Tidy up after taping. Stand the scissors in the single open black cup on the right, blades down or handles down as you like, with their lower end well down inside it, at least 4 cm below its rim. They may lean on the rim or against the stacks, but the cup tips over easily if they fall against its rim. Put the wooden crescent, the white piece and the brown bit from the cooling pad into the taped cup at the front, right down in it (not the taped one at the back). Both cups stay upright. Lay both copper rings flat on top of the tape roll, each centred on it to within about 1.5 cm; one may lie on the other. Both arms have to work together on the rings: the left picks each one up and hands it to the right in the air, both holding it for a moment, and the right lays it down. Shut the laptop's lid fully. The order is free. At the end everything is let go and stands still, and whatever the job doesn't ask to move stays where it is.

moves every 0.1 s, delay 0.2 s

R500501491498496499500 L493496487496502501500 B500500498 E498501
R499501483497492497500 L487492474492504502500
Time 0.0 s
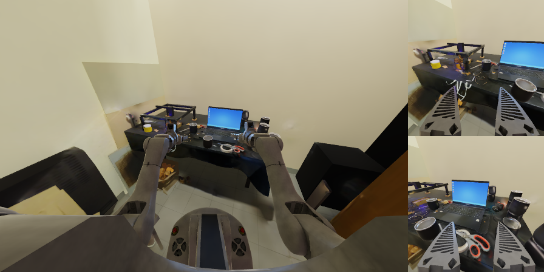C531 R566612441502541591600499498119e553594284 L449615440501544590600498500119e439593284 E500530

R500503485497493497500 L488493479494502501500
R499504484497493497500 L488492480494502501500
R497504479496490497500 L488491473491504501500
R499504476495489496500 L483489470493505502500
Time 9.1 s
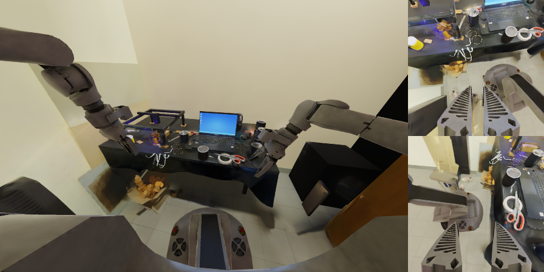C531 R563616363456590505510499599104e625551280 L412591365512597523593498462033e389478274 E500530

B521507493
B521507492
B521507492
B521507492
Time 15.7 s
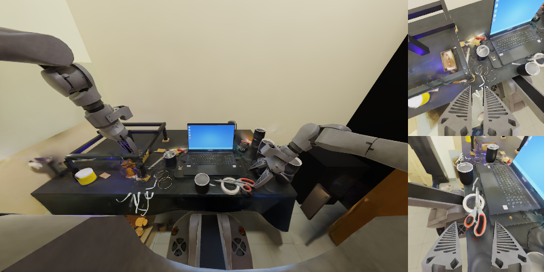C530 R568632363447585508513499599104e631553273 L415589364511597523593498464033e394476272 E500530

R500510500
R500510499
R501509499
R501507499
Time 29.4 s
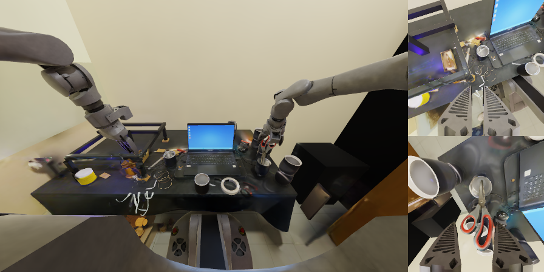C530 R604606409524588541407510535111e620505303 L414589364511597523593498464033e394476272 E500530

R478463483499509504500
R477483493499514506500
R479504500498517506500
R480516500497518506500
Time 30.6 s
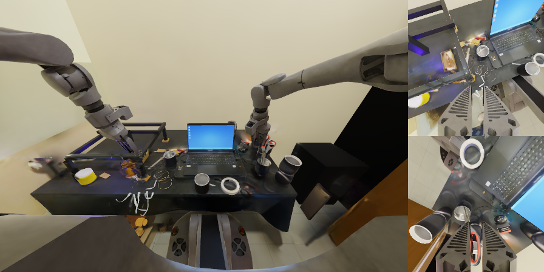C530 R582606402520597515442499582027e606505315 L414589364511597523593498464033e394476272 E500530

R480516499497518506500
R480518497496519507500
R480518496495519507500
R479519496495519507500e481515510
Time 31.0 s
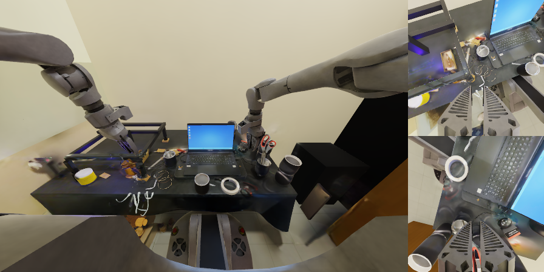C530 R575612402513599507465498594021e598509320 L414589364511597523593498464033e394476272 E500530

R478520496496519507500e481515509
R483525500498514505500
R487530498498510504500
R489530496497508503500
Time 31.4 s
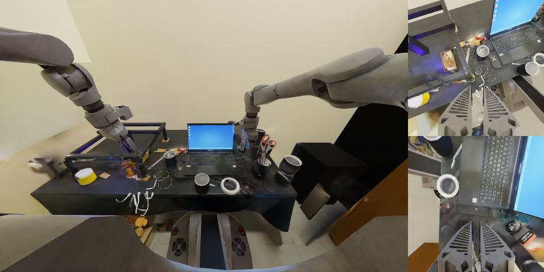C530 R567620401505600499490501599021e592516324 L414589364511597523593498464033e394476272 E500530

R491520497498506502500
R494516497499503501500
R496514499
R497513499
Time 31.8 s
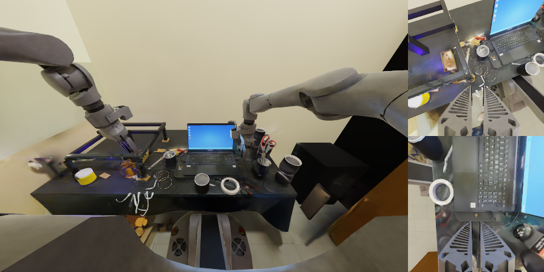C530 R565630401502600497499503600021e588524325 L414589364511597523593498464033e394476272 E500530

R496511499
R496509499
R496507499
R496506499e496499501
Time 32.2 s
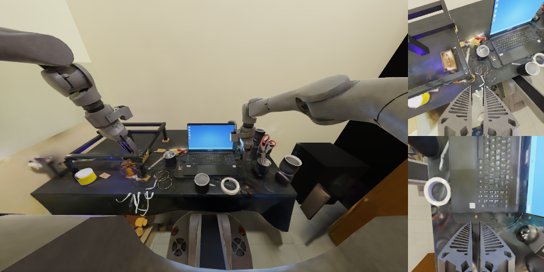C530 R565635401502600497500503600021e587527325 L414589364511597523593498464033e394476272 E500530

R496506500e495499501
R495503503
R496502501
R497502498
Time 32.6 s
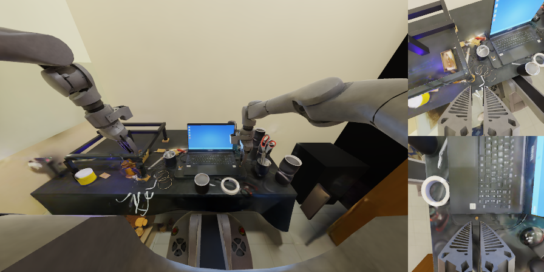C530 R565638401502600496500504600021e586528325 L414589364511597523593498464033e394476272 E500530

R497501498
R498500499
R498500499
R497500498
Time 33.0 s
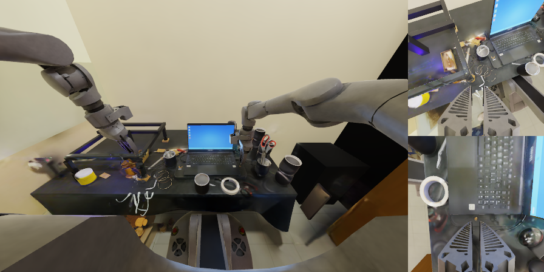C530 R564638401502600497499503600021e585528326 L414589364511597523593498464033e394476272 E500530

R497500497
R497500498
R498499499
R498499499
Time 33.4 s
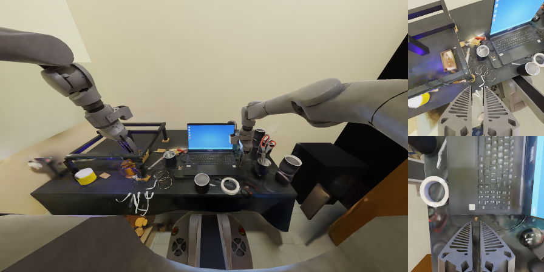C530 R564639401502600497499503600021e585528326 L414589364511597523593498464033e394476272 E500530

R498500499
R498500499
R497500498
R497500498
R498499499
R498499499
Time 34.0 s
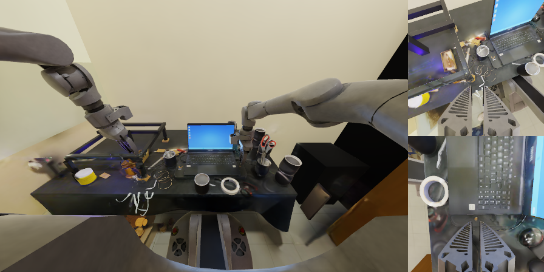C530 R564639401502600497499503600021e585529326 L414589364511597523593498464033e394476272 E500530

R498499499
R498499499
R497507499
R496512499499501502500
R494514498
R493511497
R493509497
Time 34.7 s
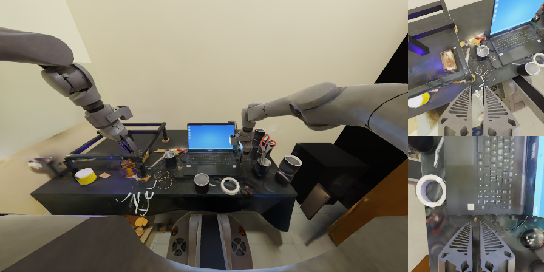C530 R565642401501600497500503600021e584531325 L414589364511597523593498464033e394476272 E500530

R494507498
R495507499
R495506499
R495506499
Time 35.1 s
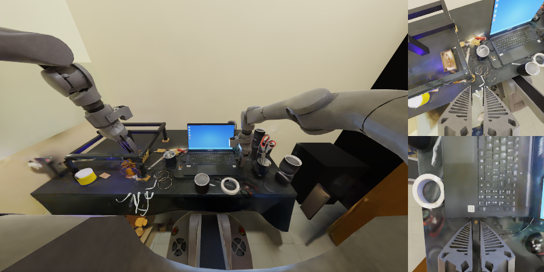C530 R564645401501600496500504600021e583534325 L414589364511597523593498464033e394476272 E500530

R496505499
R496503499
R496501499
R496501499
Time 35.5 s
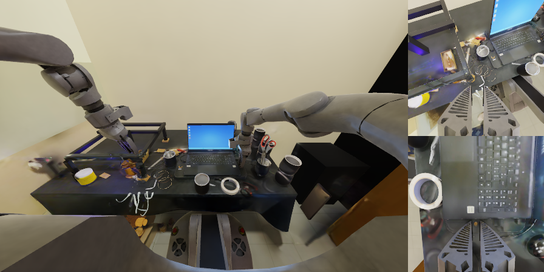C530 R564647401501600496500504600021e582536325 L414589364511597523593498464033e394476272 E500530

R496501499
R496501499
R497501499
R497501499
R496501499
R496501499
R497501499
R497501499
R497501499
R497501499
R497501499500501501495
R497501499500501501495
R497501499499501501495
R497500499499501501495e499503500
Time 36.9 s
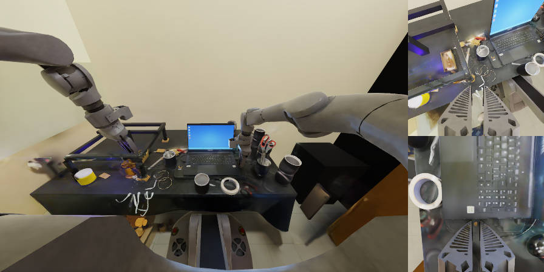C530 R563647401501600496500504600018e582536325 L414589364511597523593498464033e394476272 E500530

R496500497499500501495
R496498498500500501495
R497498499500500501495
R498498500500501501495
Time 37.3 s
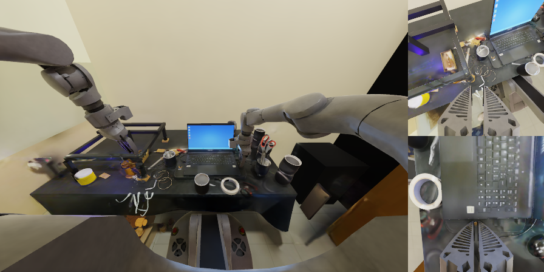C530 R563647401501600496500504600010e582536325 L414589364511597523593498464033e394476272 E500530

R498498500500501501495
R498498500500501501509
R497498500
R497498500
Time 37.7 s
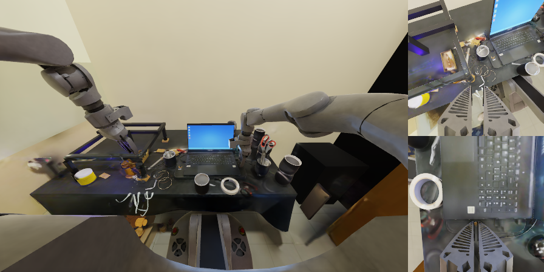C530 R563647401500600496500504600010e583536325 L414589364511597523593498464033e394476272 E500530

R498498500
R498498500
R497498500e497503500
R497498500e497503500
R501501497
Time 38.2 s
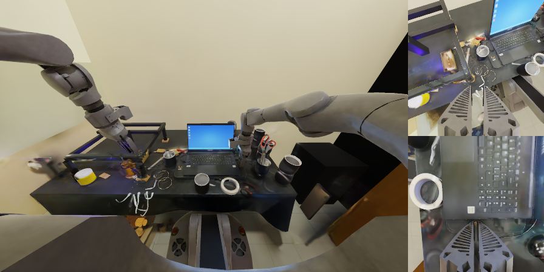C530 R563647401500600497500503600010e583536325 L414589364511597523593498464033e394476272 E500530

R501501498
hold
hold
R498499499
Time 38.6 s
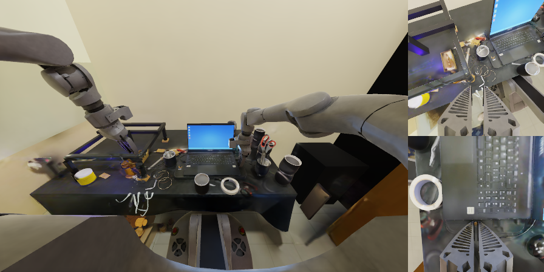C530 R563647401500600496500504600010e583536325 L414589364511597523593498464033e394476272 E500530

R498499499
hold
hold
hold
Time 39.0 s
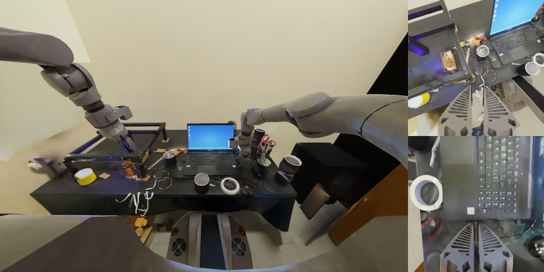C530 R563647401499600496501504600010e583536325 L414589364511597523593498464033e394476272 E500530

R500492500
R500484500
R501474502
R502469502
R502480502
R501492502
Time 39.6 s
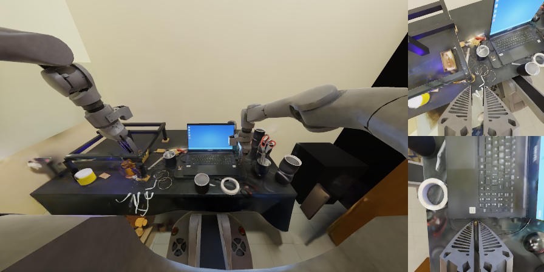C530 R562640400500600496500504600010e585532325 L414589364511597523593498464033e394476272 E500530

hold
hold
R492484494500502500500
R484468489
R475459487501504500500
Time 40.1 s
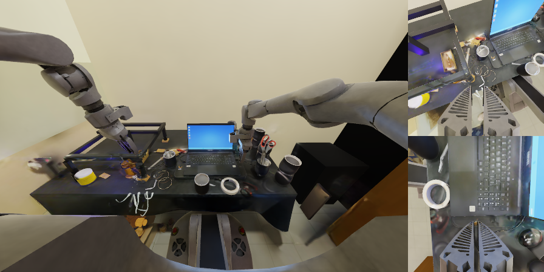C530 R562636400500600496501504600010e586527325 L414589364511597523593498464033e394476272 E500530

R469459484502506500500
R467471483502505500500
R469484484501504500500
R470491483501504500500
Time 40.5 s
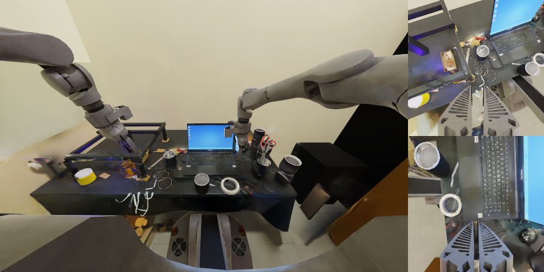C530 R552623393500600496507504600010e588515325 L414589364511597523593498464033e394476272 E500530

R481494490
R482498489501503500500
R473500485501504500500
R469501480500504500500
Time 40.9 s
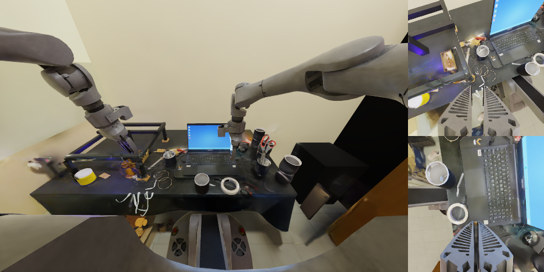C530 R542620387500600497512503599010e586511325 L414589364511597523593498464033e394476272 E500530

R481502487
R482504486500503499500
R473503482500504500500
R469504477500504500500
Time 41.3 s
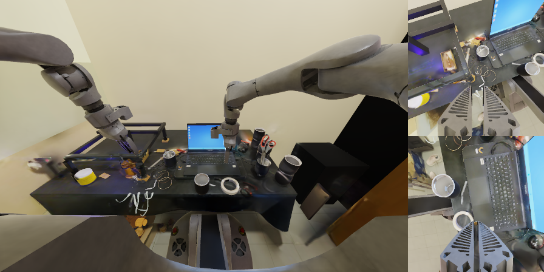C530 R532619381500600499517502599010e583511326 L414589364511597523593498464033e394476272 E500530

R482504485
R482505485499503499500
R473503482500504500500
R469504478500504500500e480502503
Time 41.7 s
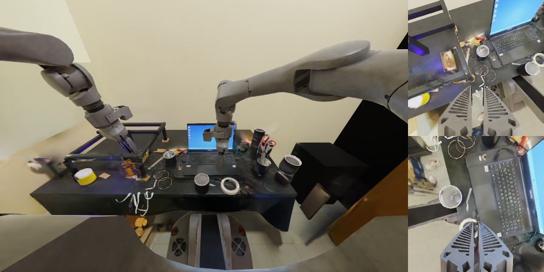C530 R523620375500600499522501598010e578513327 L414589364511597523593498464033e394476272 E500530

R484505484e486494501
R483501491501502499500
R475499489502503500500
R476502484500503500500
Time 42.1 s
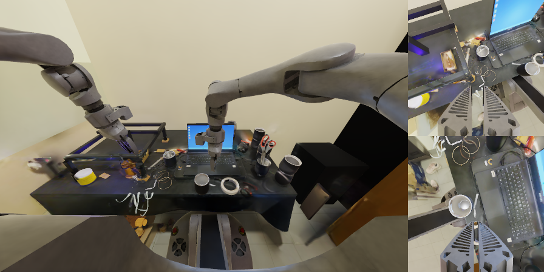C530 R513621368500600499527501596010e572514328 L414589364511597523593498464033e394476272 E500530

R483504486499503500500e485494500
R488503491e489486499
R487497500502501500500
R487498498
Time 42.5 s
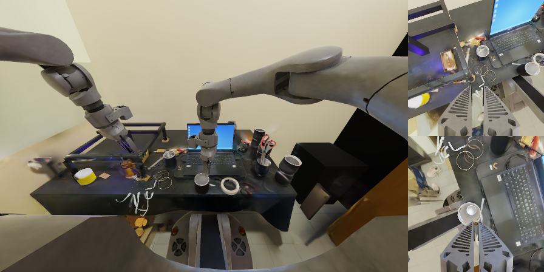C530 R506622362500600498532502595010e566514328 L414589364511597523593498464033e394476272 E500530

R490500496501501500500
R492501495e493484498
R493501495e492480497
R488495501502500501500
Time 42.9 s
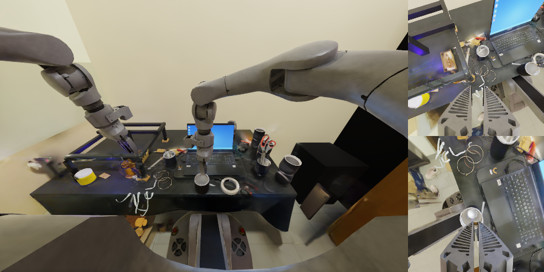C530 R502622360500600500533500594010e563512328 L414589364511597523593498464033e394476272 E500530

R490497499
R493500499501501500500
R494500499e493485497
R497500500e495485497
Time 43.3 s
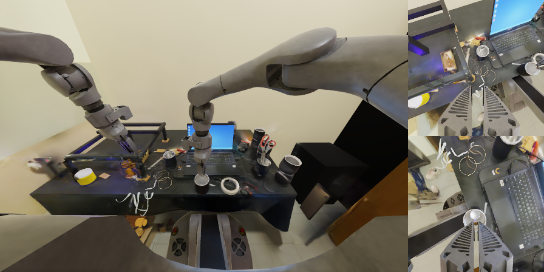C530 R499622359500600500534500594010e560507327 L414589364511597523593498464033e394476272 E500530

R495496504
R497498500
R498500500
R498500500
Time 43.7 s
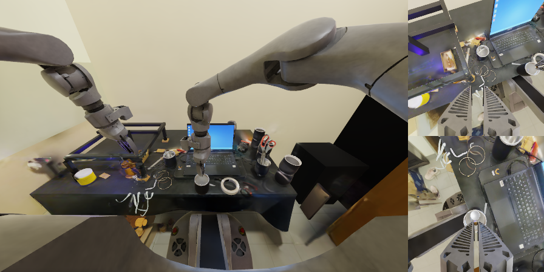C530 R499622359501600501534499594010e558504326 L414589364511597523593498464033e394476272 E500530

R498500500
R498500501
R498500501
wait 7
R500512499
R500524499
R500530497
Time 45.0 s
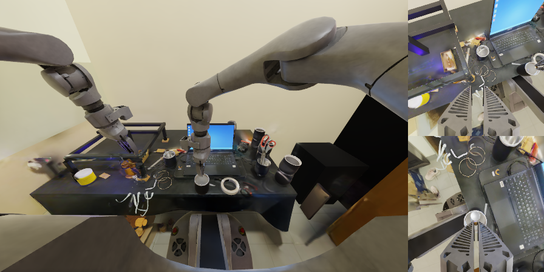C530 R498622359500600501534499594010e558505327 L414589364511597523593498464033e394476272 E500530

R500527497
R501523499
R501519500e498506501
R501512501e498501500
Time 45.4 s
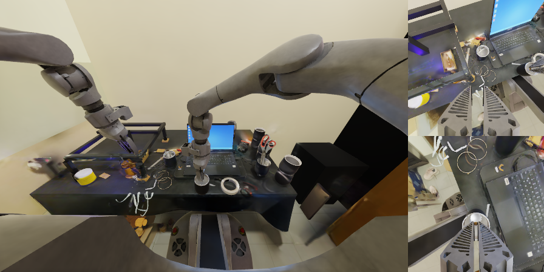C530 R498632358500600500535500594010e557510327 L414589364511597523593498464033e394476272 E500530

R498508499
R499508500
R500509499
R501509499
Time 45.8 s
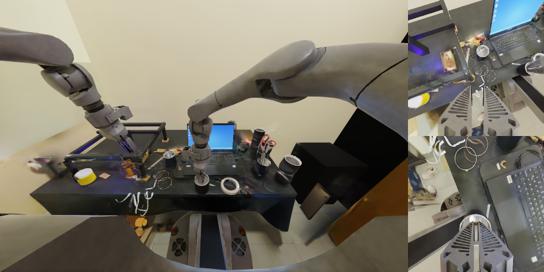C530 R498636359500600501534499594010e557512327 L414589364511597523593498464033e394476272 E500530

R501509500
R501509501
R501508501
R502506501501500500514
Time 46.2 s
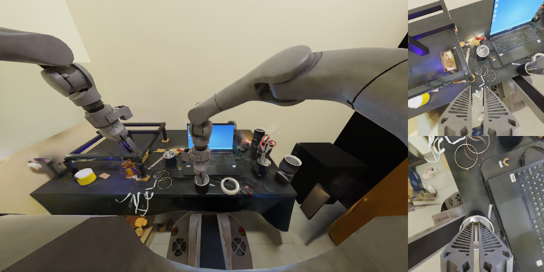C530 R498639358500600500535500594010e556514327 L414589364511597523593498464033e394476272 E500530

R502503502501500500506
R501502500
R501502499
R501502499
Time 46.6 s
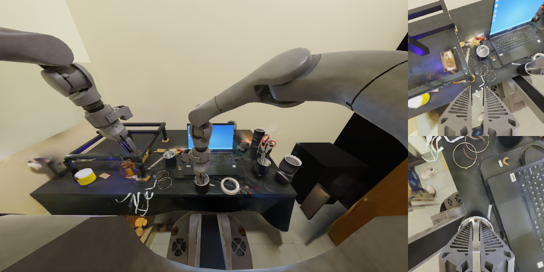C530 R498640358500600501535499594017e557514328 L414589364511597523593498464033e394476272 E500530

R501502499
R501502499
R501502499
hold
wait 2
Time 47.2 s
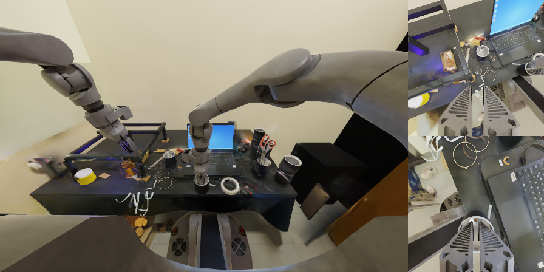C530 R498641358500600501535499594015e557514328 L414589364511597523593498464033e394476272 E500530

hold
R500480500500500500493
R500460500500500500493
R505450505502500505500
R511453509503500509500
R516467514506501514500
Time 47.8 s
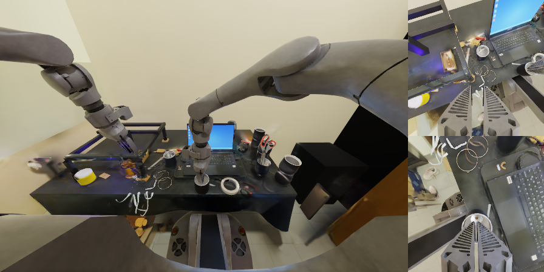C530 R499632358499600501534500594005e561509327 L414589364511597523593498464033e394476272 E500530

R519480518508500518500
R522486516508500520514
R520486514507501520514
R519486514507501520507e574523464
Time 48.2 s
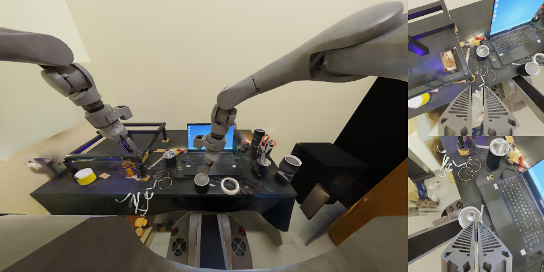C530 R502619364479597509535499594008e581499324 L411587367511597523593498463033e389474276 E500530

R519487515507501520500e568529458
R520490511506501520500
R519490511506501519500
R511492508504501512500
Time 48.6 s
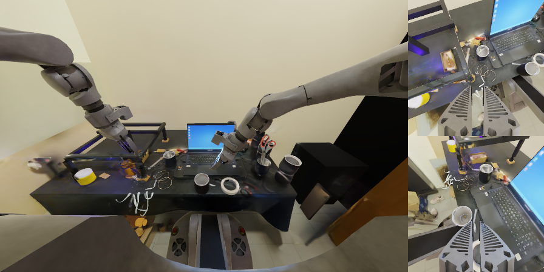C530 R510615370453586518534499594018e609507311 L411587367511597523593498463033e389474276 E500530

R510494506503501510500
R510494506503500510500
R512496507503501509500
R510496506503500508500
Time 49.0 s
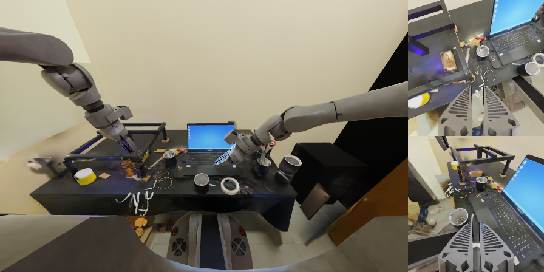C530 R515612373438575524535499594018e622515297 L411587367511597523593498463033e389474276 E500530

R507498503502500505500
R506499503501500504500
R506499503502500504500
R507500503502500504500
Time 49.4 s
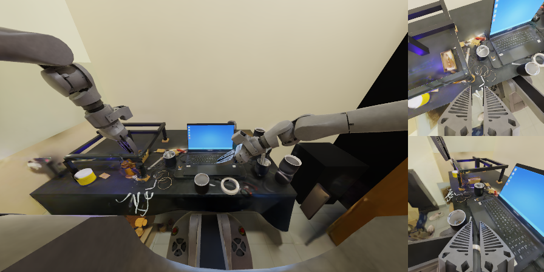C530 R518610375431567526536500593018e626519291 L411587367511597523593498463033e389474276 E500530

R506499502502500504500
R506499503502500504500
R504500501
R503502500
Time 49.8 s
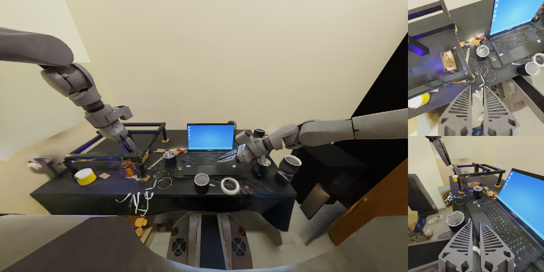C530 R520609376427562529536499593018e627522288 L411587367511597523593498463033e389474276 E500530

R501502499
R501502499
hold
hold
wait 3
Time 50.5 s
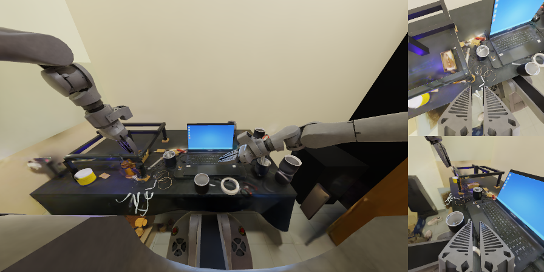C530 R521610377426561529536499593018e627523286 L411587367511597523593498463033e389474276 E500530

hold
B501499494
B501498488
B500498483
B500498481
B500498480
B499498480
